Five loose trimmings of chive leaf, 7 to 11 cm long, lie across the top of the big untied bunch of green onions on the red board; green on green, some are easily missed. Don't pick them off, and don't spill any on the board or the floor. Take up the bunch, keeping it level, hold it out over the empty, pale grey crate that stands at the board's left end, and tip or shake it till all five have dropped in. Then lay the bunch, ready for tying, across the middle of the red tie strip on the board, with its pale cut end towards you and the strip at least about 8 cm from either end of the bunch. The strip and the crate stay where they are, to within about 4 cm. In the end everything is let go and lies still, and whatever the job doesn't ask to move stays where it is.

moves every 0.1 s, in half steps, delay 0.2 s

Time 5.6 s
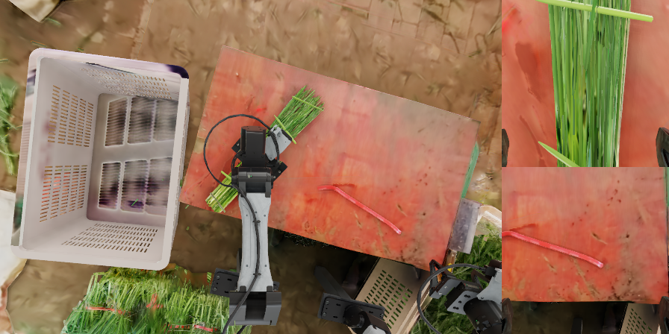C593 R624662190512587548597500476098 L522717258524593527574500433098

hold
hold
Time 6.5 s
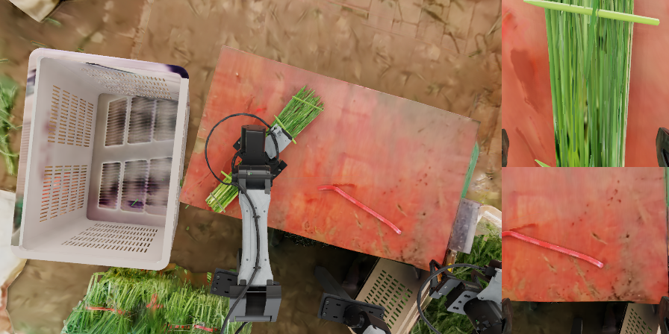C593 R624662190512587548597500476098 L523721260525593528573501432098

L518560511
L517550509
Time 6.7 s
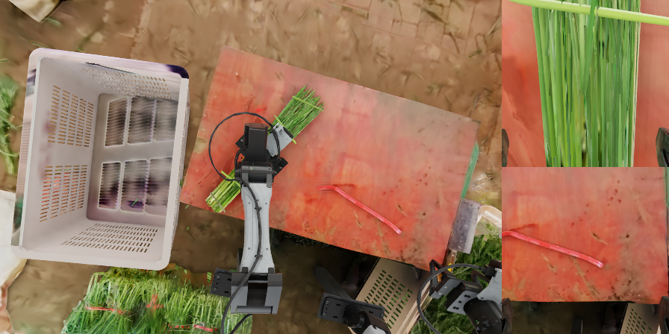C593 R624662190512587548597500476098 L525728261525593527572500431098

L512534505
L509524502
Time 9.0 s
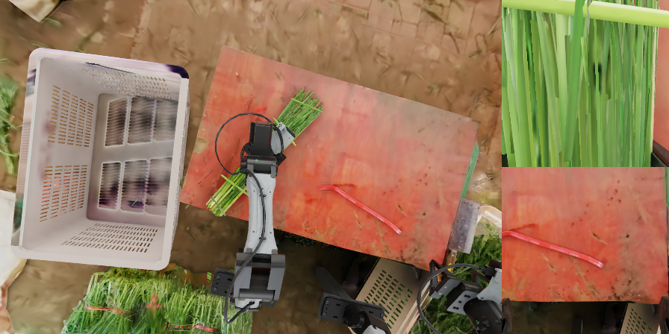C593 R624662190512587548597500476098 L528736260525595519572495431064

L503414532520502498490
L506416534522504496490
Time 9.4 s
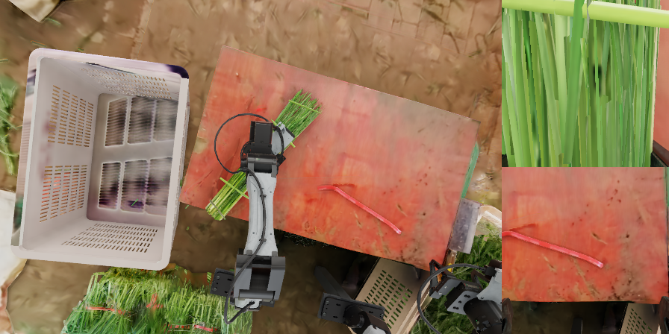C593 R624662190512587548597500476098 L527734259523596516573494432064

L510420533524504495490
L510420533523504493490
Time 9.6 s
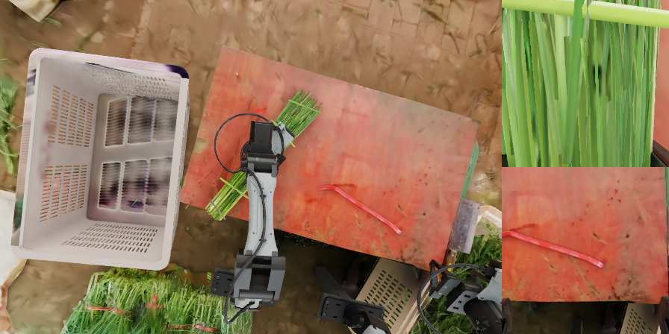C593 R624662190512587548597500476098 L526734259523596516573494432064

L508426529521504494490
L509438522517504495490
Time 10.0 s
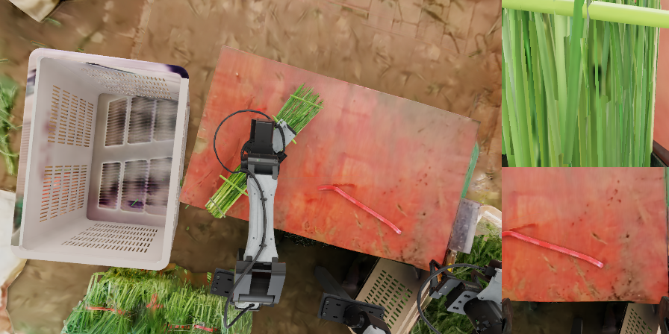C593 R624662190512587548597500476098 L527728262523595522573498432064

L505506494
L501508496
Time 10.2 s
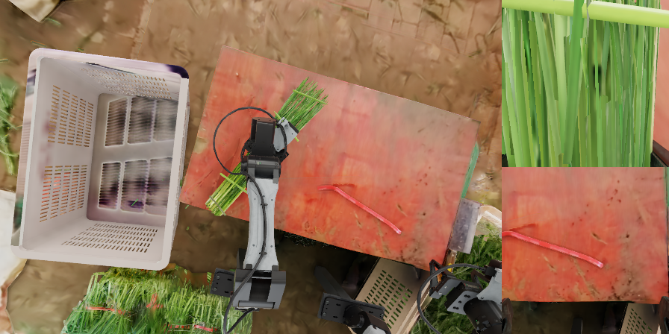C593 R624662190512587548597500476098 L527724264524593526573500432064

L499508498
L499508498
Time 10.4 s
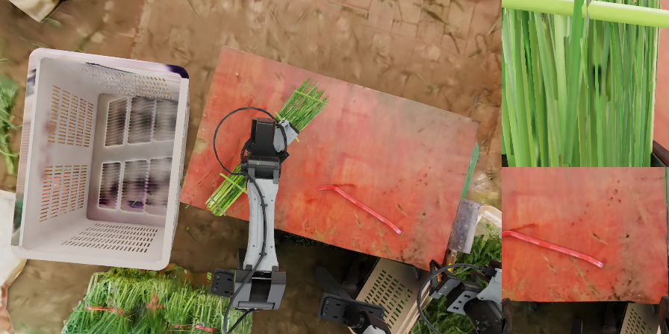C593 R624662190512587548597500476098 L527723263525593526573500431064

L501508498
L501508498
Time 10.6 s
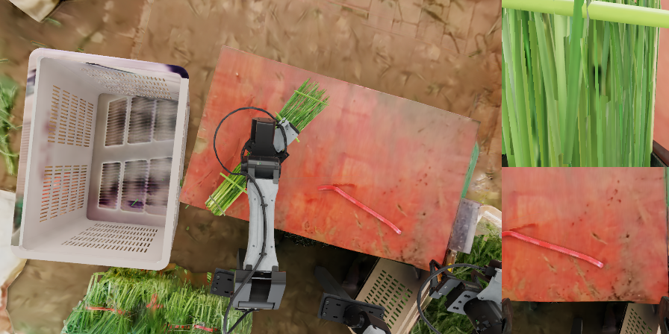C593 R624662190512587548597500476098 L528723263525593526572500431064

L491508496498498501490
L480506495498496501490
L455504490498490501490
L427502486496484501490
L405500480496478501490
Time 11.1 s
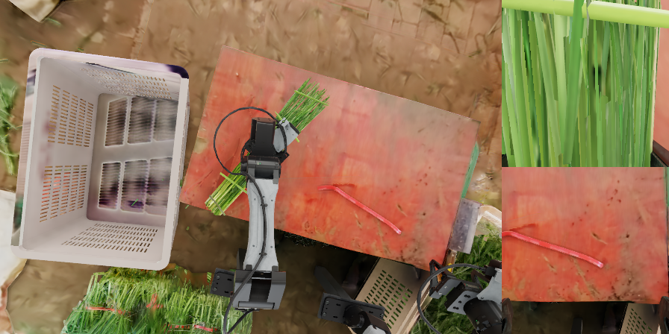C593 R624662190512587548597500476098 L527723263525593526572500431064

L400494477497478503490
L403488476499478502490
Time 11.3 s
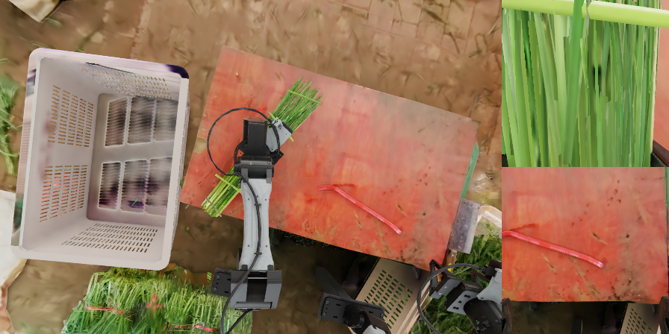C593 R624662190512587548597500476098 L521724263524593526575499434064

L436490481499486502490
L437492479499486502490
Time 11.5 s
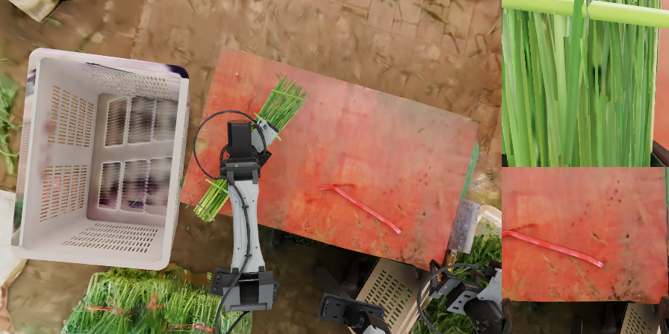C593 R624662190512587548597500476098 L513724262522594527580498439064

L431496477497486503490
L415496473497482503490
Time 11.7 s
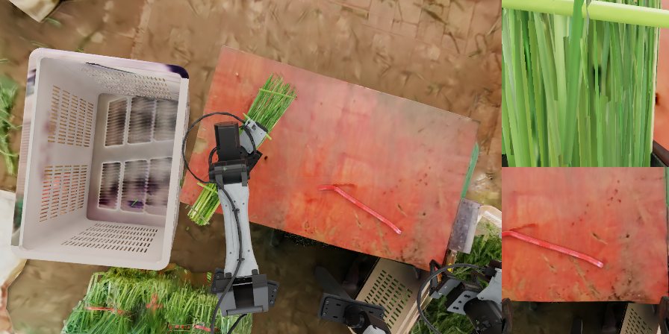C593 R624662190512587548597500476098 L507723262521594528582499443064

L427496478499484502490
L427494478499484502490
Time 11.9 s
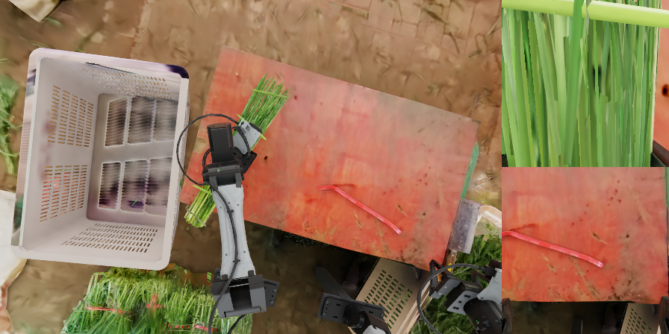C593 R624662190512587548597500476098 L502722261520594528584499446064

L428494475497484503490
L415494475496480501490
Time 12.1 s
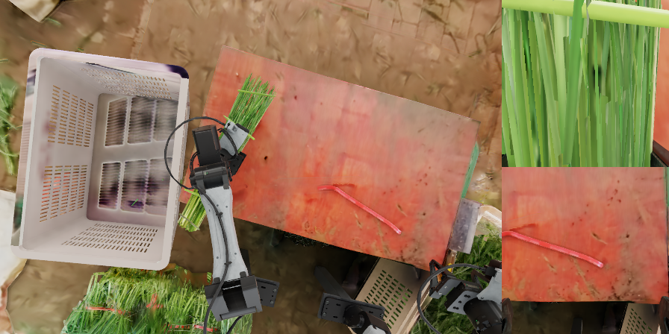C593 R624662190512587548597500476098 L495722260518594529587499451064

L428492482499484502490
L426490488501484504490
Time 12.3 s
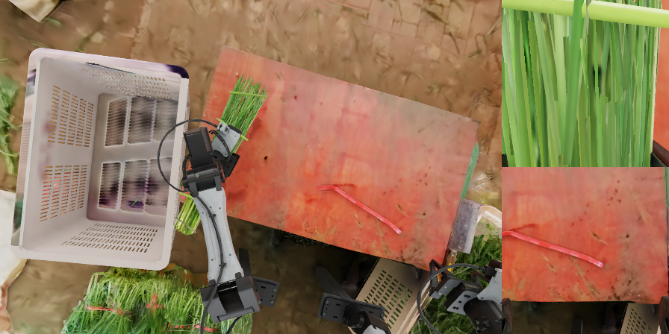C593 R624662190512587548597500476098 L490722258517594529589498454064

L424490491501484504490
L412490490501480504490
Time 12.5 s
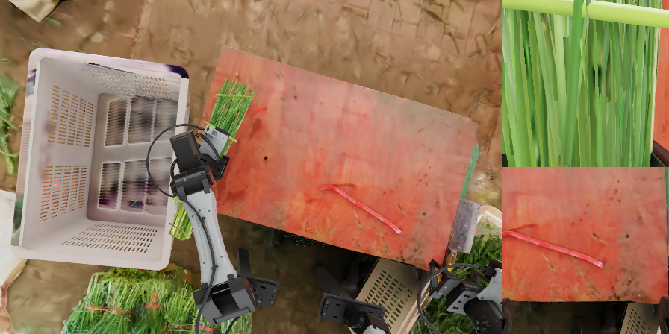C593 R624662190512587548597500476098 L484722256516595529591497459064

L423494493501484504490
L423504493499484502490
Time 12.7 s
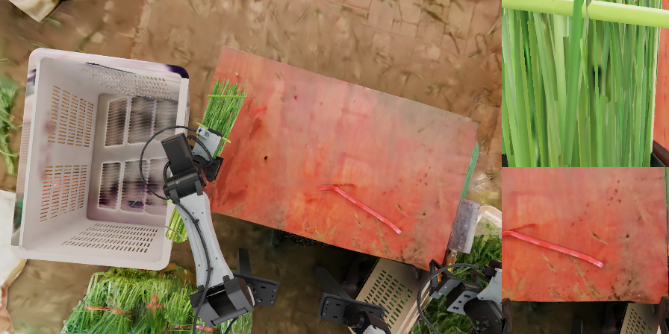C593 R624662190512587548597500476098 L478721255514594530593498463064

L422512492494484502490
L411518489494480500490
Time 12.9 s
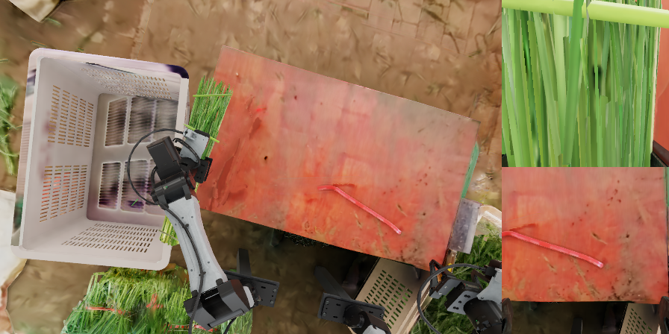C593 R624662190512587548597500476098 L472719255512594532595499468064

L426524488494484500490
L425524487494484500490
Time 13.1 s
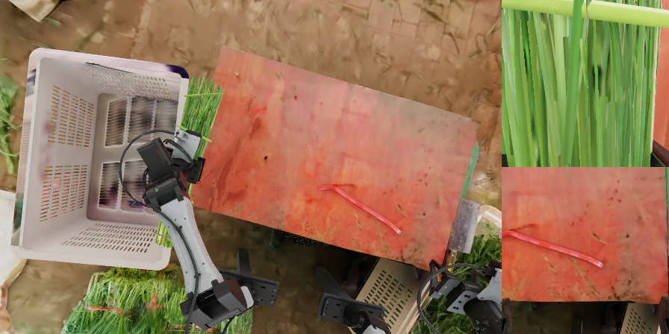C593 R624662190512587548597500476098 L466718254510594533596500471064

L422522490492486500490
L408522492494484500490
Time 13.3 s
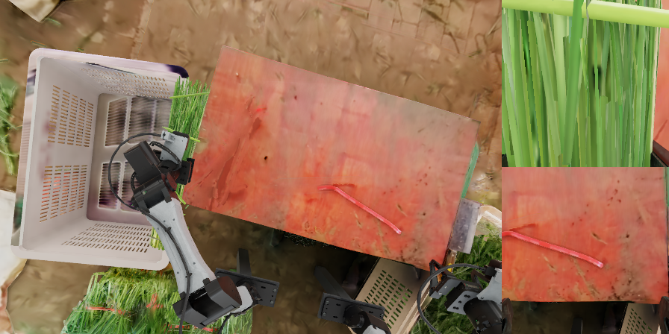C593 R624662190512587548597500476098 L460719253508594533597499477064

L422522492494486502490
L423524493494488502490
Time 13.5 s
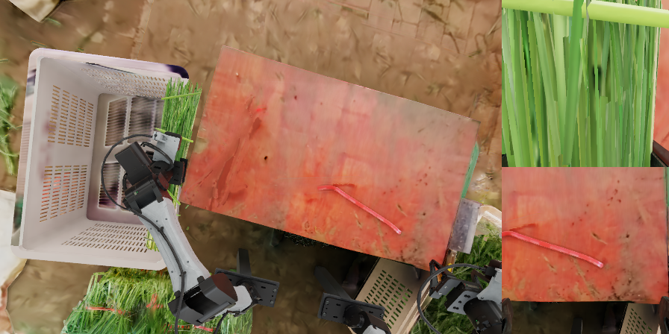C593 R624662190512587548597500476098 L454719253508594532598499480064

L422524496494492500490
L408524500494492502490
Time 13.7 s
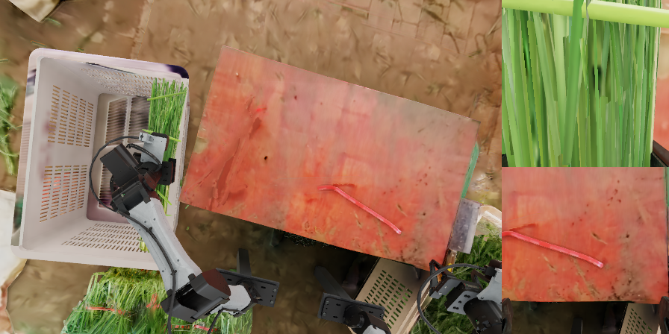C593 R624662190512587548597500476098 L448719252506594533599499484064

L424524495496492501490
L424524497497496503490
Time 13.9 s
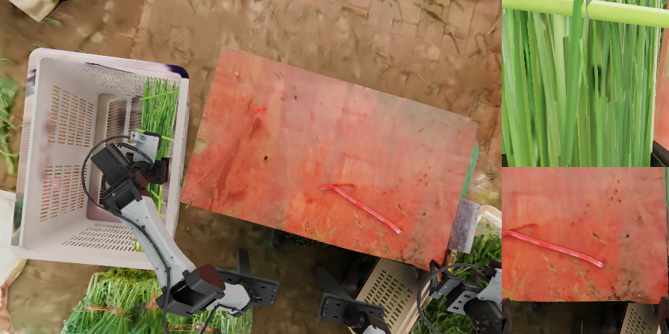C593 R624662190512587548597500476098 L442719253505595532599499486064

L423522502495498506490
L410522508496500509490
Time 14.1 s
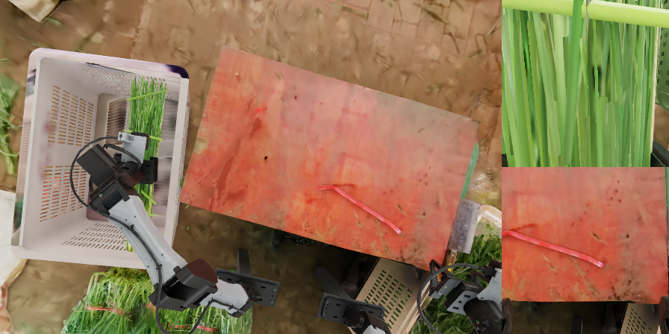C593 R624662190512587548597500476098 L435720252504595532599500488064

L425524499496498507490
L422526496496498514490
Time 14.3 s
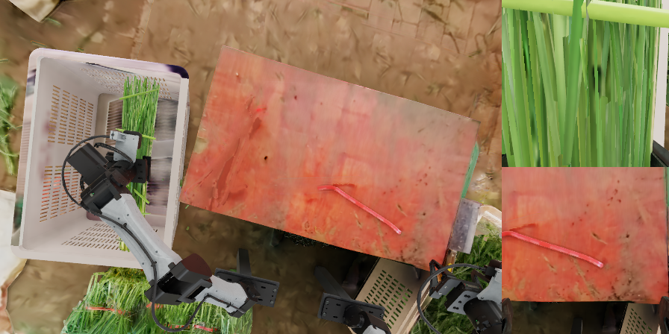C593 R624662190512587548597500476098 L430719254503594533599501488064

L415524496496498522490
L404522501496498528490
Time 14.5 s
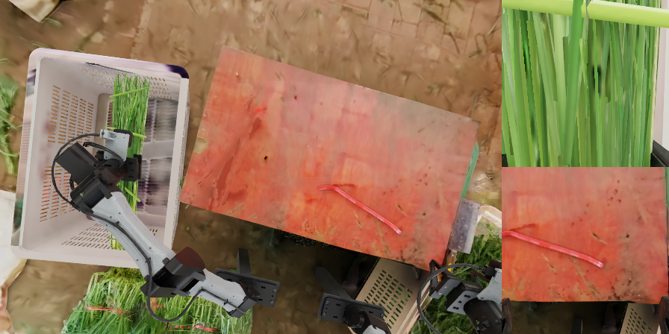C593 R624662190512587548597500476098 L424719254500594534599504489064

L396520499497498538490
L389520497497496547490
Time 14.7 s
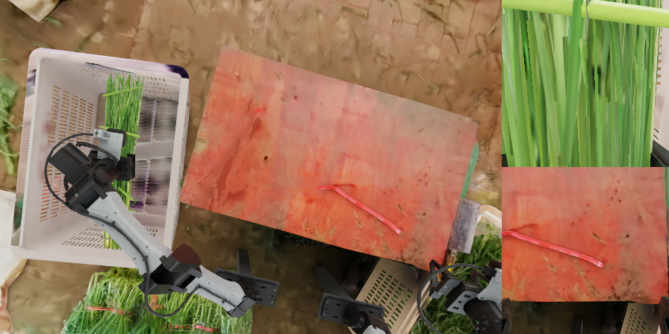C593 R624662190512587548597500476098 L419719255496594535599509488064

L397518491494496552490
L413526480489494549490
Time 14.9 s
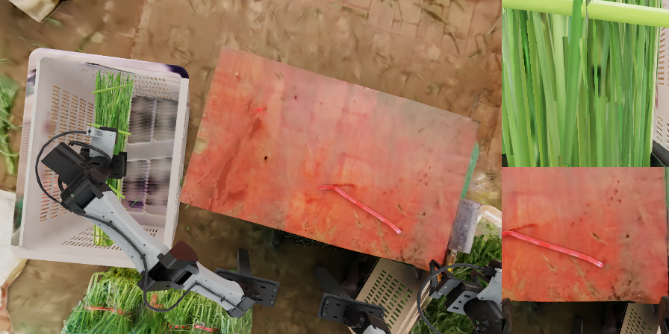C593 R624662190512587548597500476098 L411719258486591538597520489064

L429520471487494548490
L431486472492492552490
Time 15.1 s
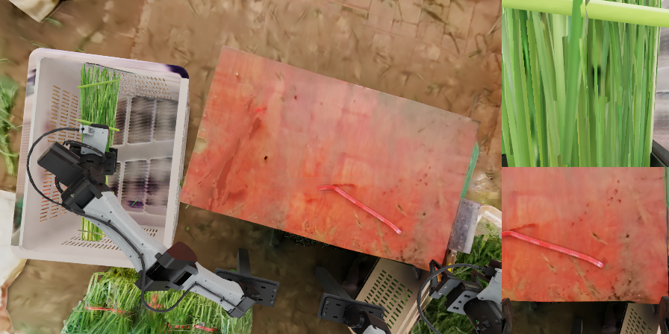C593 R624662190512587548597500476098 L403721260473587541594534489064

L447454474496492545490
L449434475499492546490
